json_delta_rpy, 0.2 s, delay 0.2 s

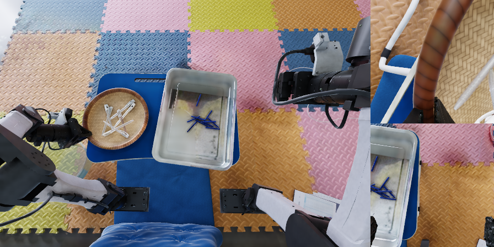R 275 -268 318, 46 3 -89, 2 -100 -2, 94. L 229 373 30, 22 -40 -89, 48 -75 45, 10. Camera 42 1 736, 32 0 -95, 2 -100 0

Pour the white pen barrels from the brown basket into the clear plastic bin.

{"left": {"position": {"x": -36.4, "y": 37.1, "z": 6.2}, "rotation": {"roll": 0.6, "pitch": -0.1, "yaw": 4.7}, "grip": 0.00}}
